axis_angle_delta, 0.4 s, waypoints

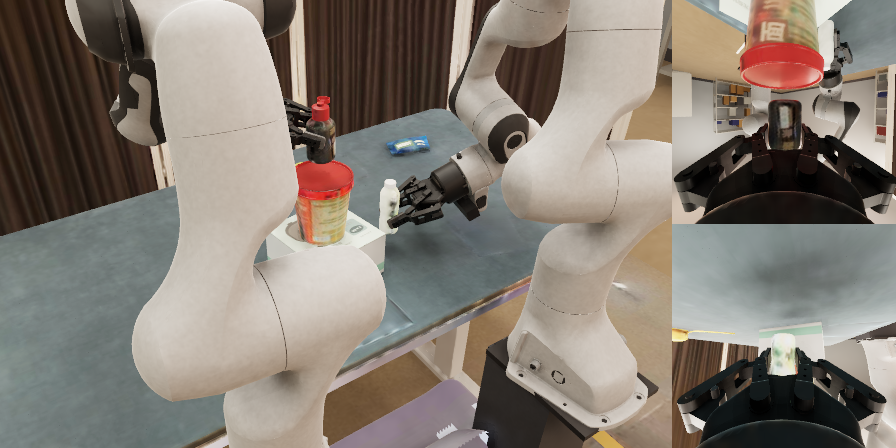R 392 -210 72, 23 88 -41, -97 25 0, 36. L 398 -47 294, -69 -70 -21, 71 -70 -1, 47. Camera -422 427 764, 70 -43 -57, -53 -85 0

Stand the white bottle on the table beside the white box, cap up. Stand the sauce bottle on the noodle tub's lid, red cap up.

right position: -0.1 0.0 0.0; rotation: -0.56 -0.02 0.83 0.4; gripper: 0.0
left position: -0.3 0.1 0.3; rotation: 0.18 0.04 0.98 0.7; gripper: 0.7
